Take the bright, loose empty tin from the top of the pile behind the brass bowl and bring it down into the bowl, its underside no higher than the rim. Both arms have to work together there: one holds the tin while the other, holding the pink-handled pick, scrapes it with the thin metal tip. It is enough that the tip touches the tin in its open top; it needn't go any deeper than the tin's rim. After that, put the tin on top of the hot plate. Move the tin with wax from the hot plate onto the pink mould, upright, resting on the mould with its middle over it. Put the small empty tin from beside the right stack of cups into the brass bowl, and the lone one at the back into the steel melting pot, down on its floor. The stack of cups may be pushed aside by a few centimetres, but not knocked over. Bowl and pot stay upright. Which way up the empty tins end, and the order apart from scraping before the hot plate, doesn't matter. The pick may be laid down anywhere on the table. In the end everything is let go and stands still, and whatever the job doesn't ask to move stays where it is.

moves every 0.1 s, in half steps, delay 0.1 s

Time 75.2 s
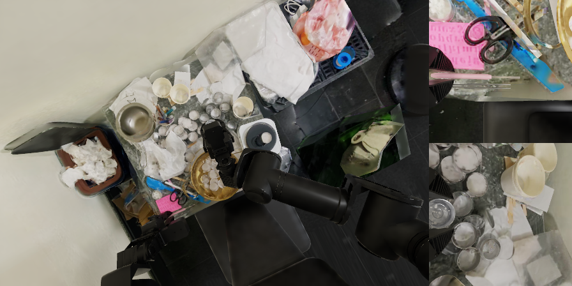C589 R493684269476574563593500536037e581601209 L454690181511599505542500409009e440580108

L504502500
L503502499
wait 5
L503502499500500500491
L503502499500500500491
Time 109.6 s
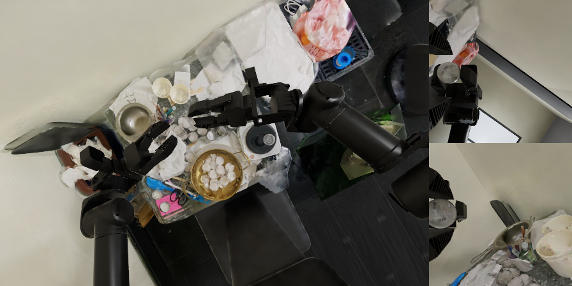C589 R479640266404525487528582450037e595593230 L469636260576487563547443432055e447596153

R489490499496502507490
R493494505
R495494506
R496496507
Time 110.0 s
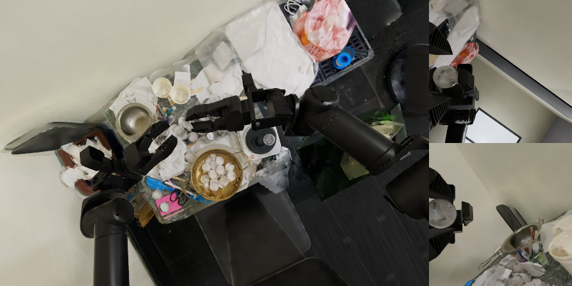C589 R478640264403520486524581447037e593594229 L469636260576487563547443432055e447596153

R497494510
R497494510
R496496507
R497496505
R498496504
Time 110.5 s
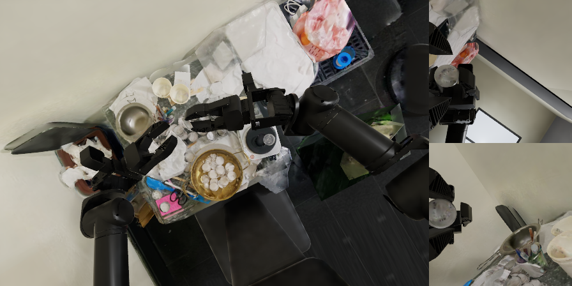C589 R477640265403520487524581447037e593594229 L469636260576487563547443432055e447596153

hold
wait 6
L509502505
L516502508
L529504515
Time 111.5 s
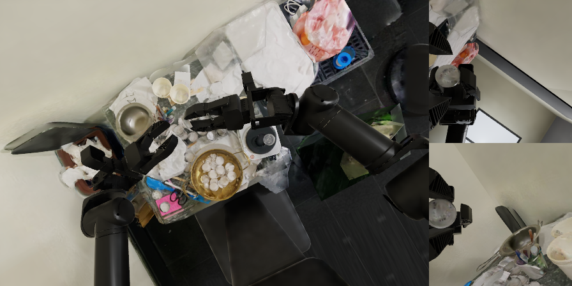C589 R477639265403520487524581447037e593594229 L470636261576487564547443432055e447597154

L537506519
L537504519
L529504515
L516504508
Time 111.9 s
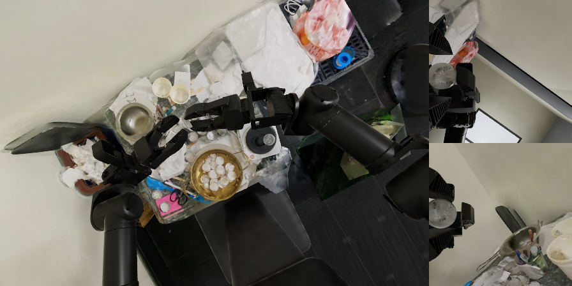C589 R477639265403520487524581447037e593594229 L477637265576487563547443432055e450597156

L508504502
L503504499
L504504500
L504504500500500500471
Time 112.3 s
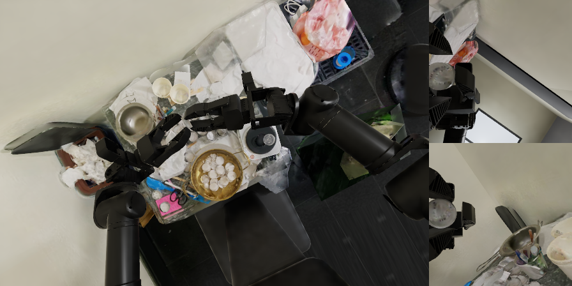C589 R477639265403520487524581447037e593594229 L478637265576487563547443432055e451598157

L502502501500500500471
L500500500500500500478
L500500500500500500491
L500502500500500500492
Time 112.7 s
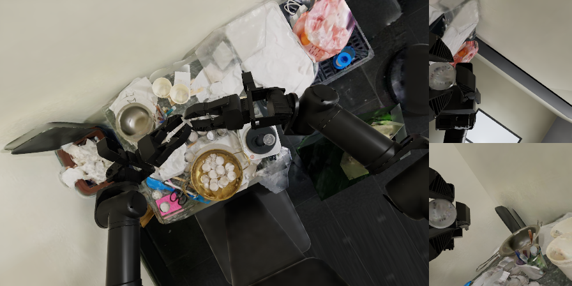C589 R477639265403520487524581447037e593594229 L478637266576487563547443432036e451598157

L501502498500500500492
R501500498500498500522 L501500498
R503500499500498500522
R514504507502498501517
R525508513503496499507
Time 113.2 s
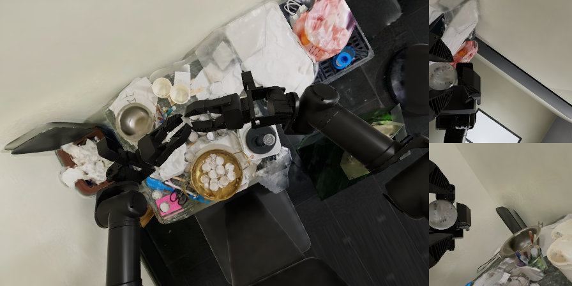C589 R478639266403519486523582447053e593593230 L479637266576487563547443432036e451598157

R543514522510488494500 L488502494497500501490
R551516524517480493500 L476504490495500504490
R544520520526470489500 L450512488487496516490
R530522507532460485500 L432518488481492524490
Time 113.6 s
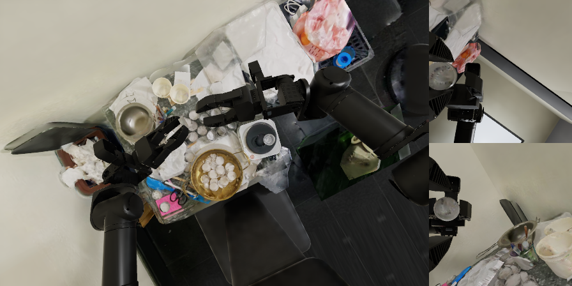C589 R485641268405522479529585455057e593590236 L476638265576489563547443433036e450597156

R521516502537456485500 L427524494474490534490
R520518501539454486500 L436532503466490541490
R519518498537452485500 L437530508464490544490
R517516497537452485500 L438530511466490545490
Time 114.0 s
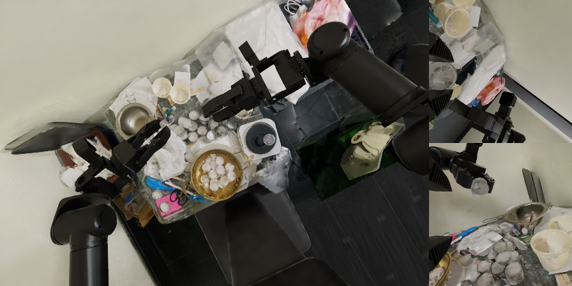C589 R492647268420543457549587496057e584579252 L460646264568526568569445453036e438592147

R517516497539452486500 L439528514466490545490
R517518493539452486500 L439530514464490544490
R518518491538452483500 L438528516464490544490
R518518491538452483500 L437528517466490545490
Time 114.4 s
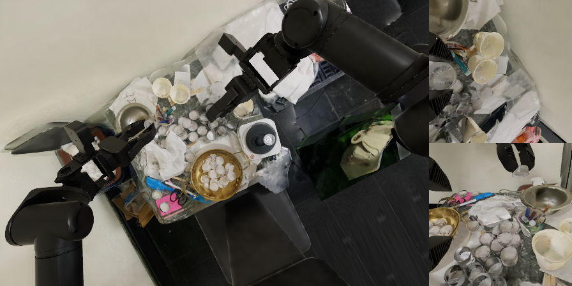C589 R496651268443564449552577537057e578571259 L446656265547565560588461474036e431587151

R517518493537452485500 L441528519466490545490
R520520492537452485500e484466519 L443530518465490543490
R520520492537450485500e484468519 L448538518470490536490
R526522498539450484500 L452548518472492533490
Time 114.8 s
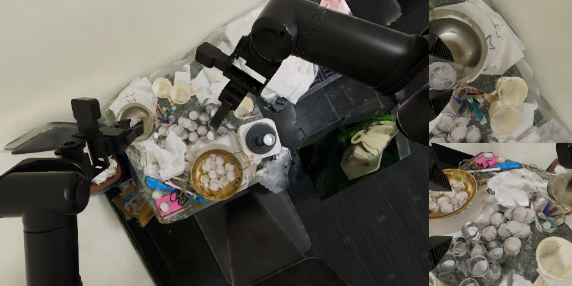C589 R499655267468583454540556572057e574565262 L433664267517589542598487488036e431584166

R522520496539452484500 L469568511480494521490
R522520493538452483500 L482578513490496511490
R520518492537452485500 L487584503495498504490
R521518495537452485500 L496576503
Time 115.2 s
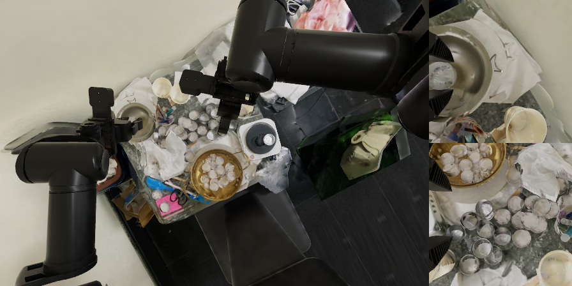C589 R503659267492596473516528595057e570562264 L426678270503595532600500493036e438583180

R521528495535456484500e470484502 L497556501
R519536494532458485500e464488500 L498538499
R518550500523470489500 L496520503
R513562500514482494500 L499512502
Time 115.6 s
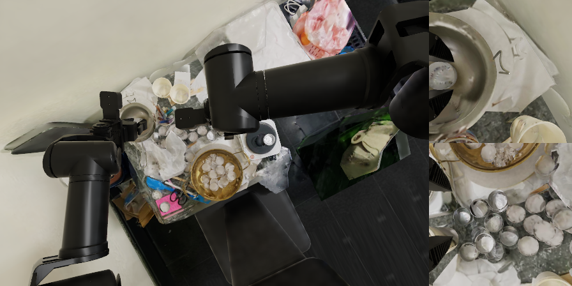C589 R506665266505600496487504599057e564560264 L426689270502595532600500493036e442583185

R513552502507492495500 L501502503
R509536500502496496500
R504516505
R506506501
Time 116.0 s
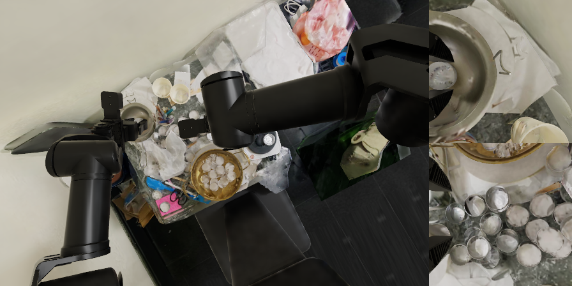C589 R507674266507600501481500598057e561563261 L426689270502595532600500493036e443583186

hold
hold
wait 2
R504508500502500496489 L500500500500500500514
R506514501502500492489 L500498500500500500512
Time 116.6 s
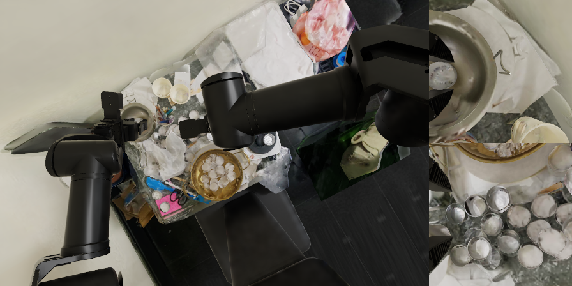C589 R508675266508600501481500598056e561564261 L426689270502595532600500493037e443583185

R513536502502500492491 L501482498500500500509
R518554505502500492500 L500464496
R521558502 L500430487
R514550503 L502404479
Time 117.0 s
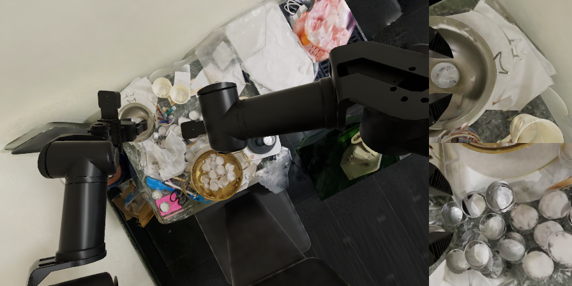C589 R510682266513599503481500598047e557567257 L426684269502595531600500493046e440584181

R513538505 L491396464502500501506
R512530504 L484402447502500501506
R505518503 L475420435502500501510
R504508500 L474434437503502499507
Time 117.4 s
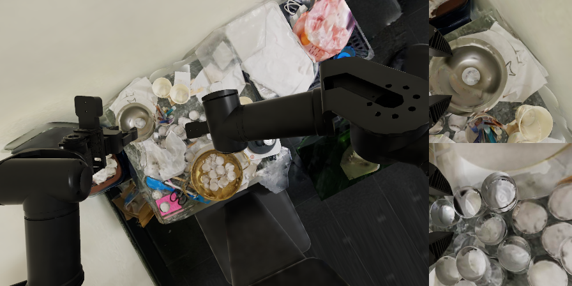C589 R512690267514599503481500598046e555570254 L424664260502595531600500493052e431583169

R502504501 L482456452500502500506
Re509510496 L487472469
R500502500500500500482e509512496 L498488486
R500502496499502502482 L496498494
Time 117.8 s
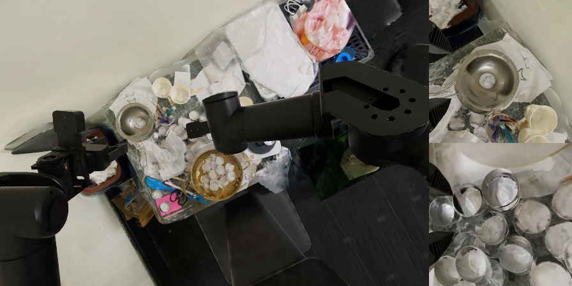C589 R512690267514599504480499598046e555571254 L421656252502595531600500492058e426582160

R500502500499502502487 Le489490499
R502500501500500500492 Le489490499
R502500501500500500492 L493500501
R502500501500500500492
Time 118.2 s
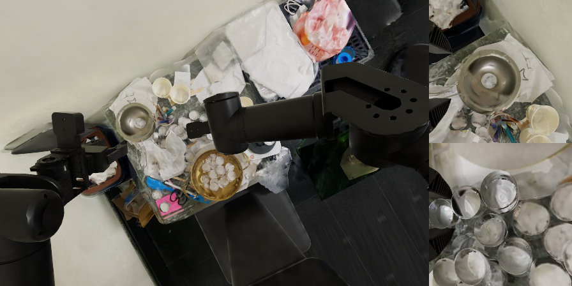C589 R512691267513599503481500598037e556572253 L420656251502595531600500492059e425581159

hold
hold
hold
hold
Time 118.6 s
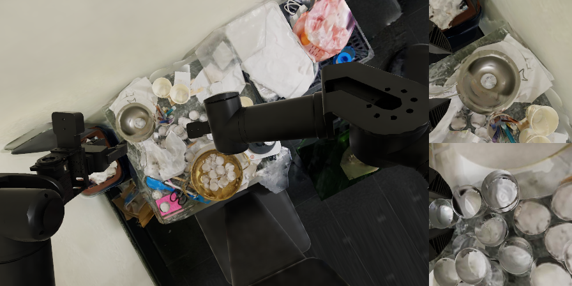C589 R512691267513599503481500598037e556572253 L420656251502595531600500492059e425581159

hold
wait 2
R498490499
R496480498
R489452499
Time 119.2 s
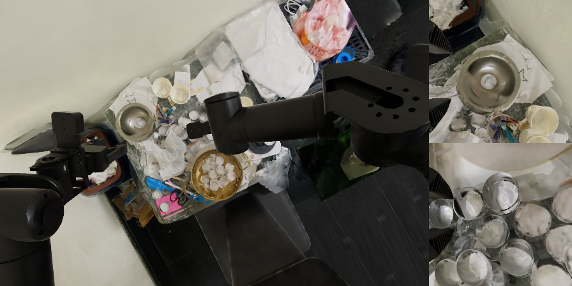C589 R512690266514599502481500598037e557572254 L420656251502595531600500492059e425580159

R483428498
R470416485502500505490
R462416469501502507490
R457440435497504514490
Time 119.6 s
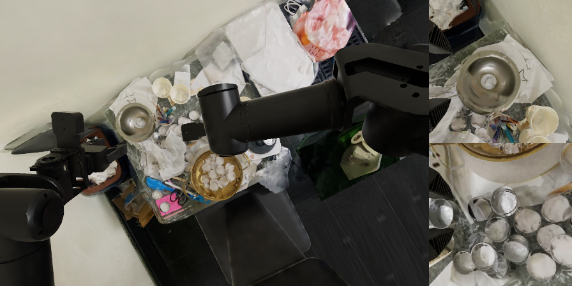C589 R510676264513599503482500598037e560569257 L420656251502595531600500492059e425580159

R455464412496504521490
R463488384493506523490
R460498376494508526490
R469514381494508521490e527554451
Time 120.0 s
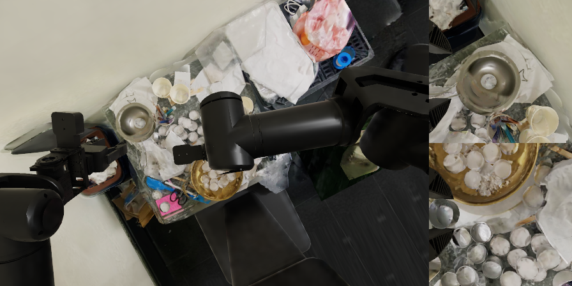C589 R501669246499600502485498599037e566576253 L420656251502595531600500492059e425580159

R472526392494506517490e516536463
R484542429497504510490
R491552439497500505490
R494546468
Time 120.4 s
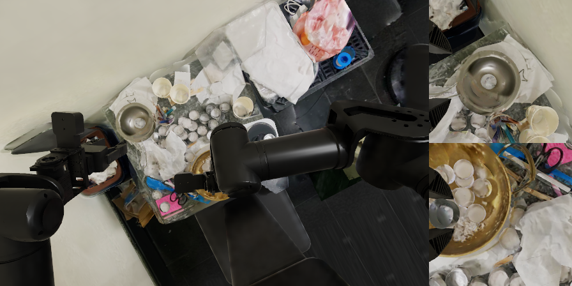C589 R496675228488599499490499599037e569585245 L420656251502595531600500492059e425580159

R498536481e483496503
R498522495e486488511
R501512503
R499504502
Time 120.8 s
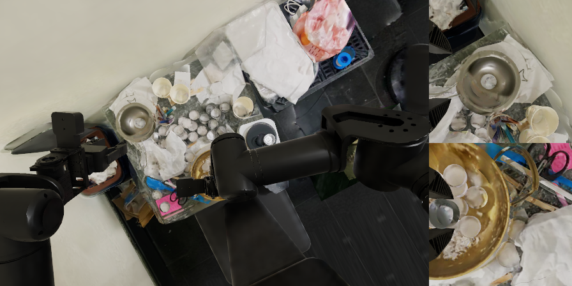C589 R496682224488599499490500599037e568585244 L420656251502595531600500492059e425580159

hold
hold
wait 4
R498500499500500500516
R498498499500500500516
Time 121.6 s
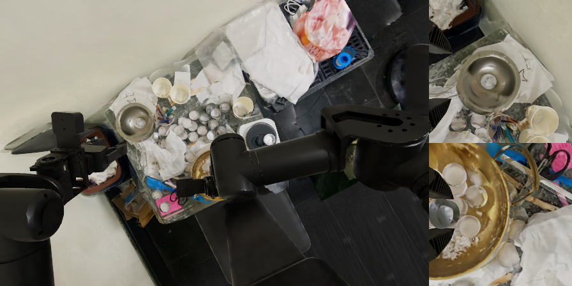C589 R496682224488599499489500599037e567585244 L420656251502595531600500492059e425580159

R499480502500500500512
R502464505500500500505
R498434526499502502505e508472533
R499410542e508460547
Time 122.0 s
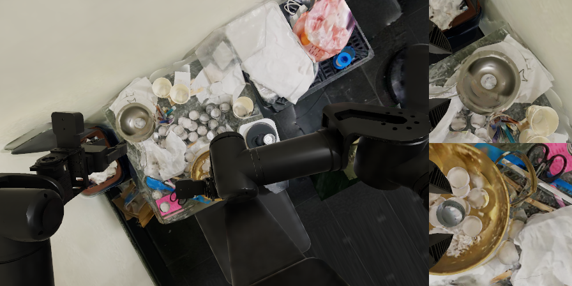C589 R496677224488599498489501599052e568583246 L420656251502595531600500492059e425580159

R495406580504500502510
R496412597502500501509
R498424600502500501512
R498434591502500501508e507424557
